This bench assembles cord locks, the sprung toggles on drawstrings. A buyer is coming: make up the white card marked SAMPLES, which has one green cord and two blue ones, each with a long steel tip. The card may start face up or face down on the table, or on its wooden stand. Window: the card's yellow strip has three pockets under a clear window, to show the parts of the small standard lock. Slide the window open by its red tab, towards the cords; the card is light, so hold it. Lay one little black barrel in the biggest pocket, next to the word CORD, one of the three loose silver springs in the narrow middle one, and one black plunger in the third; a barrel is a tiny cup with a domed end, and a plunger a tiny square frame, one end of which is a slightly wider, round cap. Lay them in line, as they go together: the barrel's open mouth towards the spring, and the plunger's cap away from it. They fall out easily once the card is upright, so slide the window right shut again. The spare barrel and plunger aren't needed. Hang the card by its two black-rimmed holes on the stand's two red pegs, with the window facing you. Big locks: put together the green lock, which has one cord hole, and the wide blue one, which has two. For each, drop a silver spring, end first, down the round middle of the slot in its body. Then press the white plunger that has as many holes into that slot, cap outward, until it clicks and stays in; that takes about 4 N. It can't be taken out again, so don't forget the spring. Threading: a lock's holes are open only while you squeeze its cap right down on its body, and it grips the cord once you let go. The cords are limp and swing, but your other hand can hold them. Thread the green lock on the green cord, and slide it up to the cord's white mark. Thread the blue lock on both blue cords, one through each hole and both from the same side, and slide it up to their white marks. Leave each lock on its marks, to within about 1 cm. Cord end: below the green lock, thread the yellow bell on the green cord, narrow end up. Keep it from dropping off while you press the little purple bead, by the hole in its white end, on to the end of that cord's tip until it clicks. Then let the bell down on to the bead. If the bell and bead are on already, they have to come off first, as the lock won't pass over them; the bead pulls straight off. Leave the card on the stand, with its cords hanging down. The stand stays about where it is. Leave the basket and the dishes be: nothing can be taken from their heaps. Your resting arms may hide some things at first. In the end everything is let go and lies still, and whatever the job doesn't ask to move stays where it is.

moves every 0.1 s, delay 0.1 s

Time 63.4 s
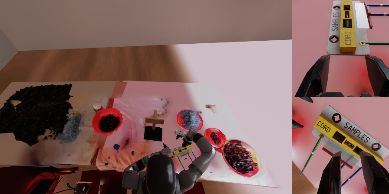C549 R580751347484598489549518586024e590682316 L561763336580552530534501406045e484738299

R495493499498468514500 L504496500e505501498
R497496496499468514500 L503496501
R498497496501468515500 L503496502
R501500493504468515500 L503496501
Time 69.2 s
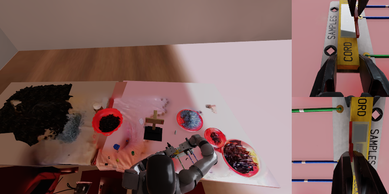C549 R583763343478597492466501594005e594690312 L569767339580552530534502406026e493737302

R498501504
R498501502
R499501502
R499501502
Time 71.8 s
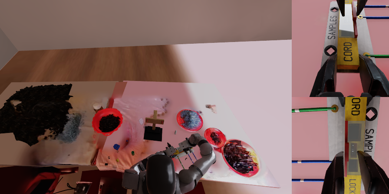C549 R583762344478597490467502594018e594689312 L569767338580552529533502406026e493737302

R504456503
R503448502
R500447500
R501448500 L500493499
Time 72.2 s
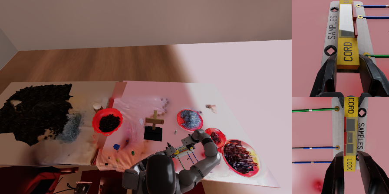C549 R585745345478597491467501594018e596682309 L569767338580552529533502406026e493737302

R501449500 L500486498
R502460501 L504468490
R502470502 L507454483
R502483502 L506446478
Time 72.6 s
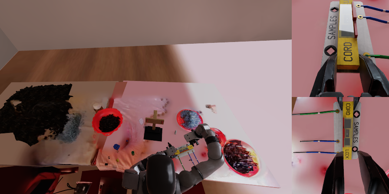C549 R586730345478597490467503594018e596676306 L570759335580553530534502406026e494737302

R500491502 L505445476
R499496501 L480471490500504502490
R499496502 L458496502501507504490
R499496502 L443511511503509505490
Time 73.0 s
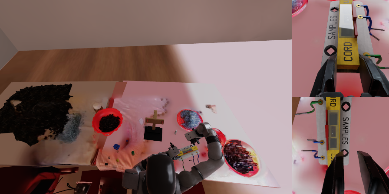C549 R587729345478597490467503594018e596676306 L564748331578556527530504405026e491736302

R499497502 L449502508504512500490
R499497502 L451495510508512497490
R499497502 L450493512510512497490
R499497502e497493501 L450488515515512496490
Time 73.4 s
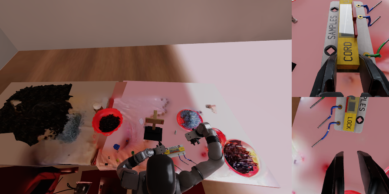C549 R587729345478597490467503594018e596675306 L544752334580557519517509402026e470731302

R499497502e497492501 L450483518519513496490e461479480
L451476522526512496490e469481478
L451470525532511496490
L456464525536509497490
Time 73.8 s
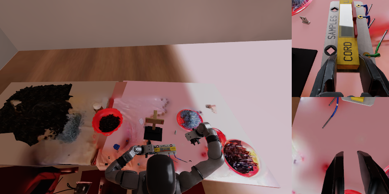C549 R587728345478597490467502594018e595674306 L526747339585549519503532405026e457724296

R499498502 L462460524538507497490
R499498502 L470457521538506497490
L473458520538504498490
L477457519537503499490
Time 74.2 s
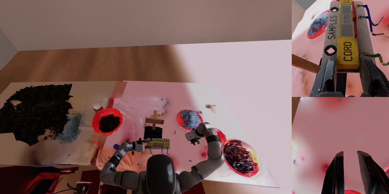C549 R586728345478597490467502594018e595674306 L516735345589534530498568427026e453721293

L479456518537502500490
L482455518537501500490
L483454517538500500490e504502510
Re497494501 L485453516537500500490
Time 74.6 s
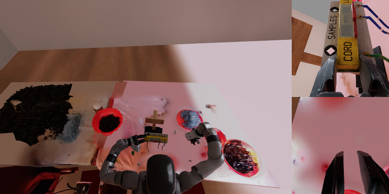C549 R586728345478597491467502594018e595674306 L512721351591518538498592462026e453720295

Re497494501 L487453515537499500490
R502502498 L489461517530498501490
R502503497 L492470519523498500490
R501502498 L493483518513498500490
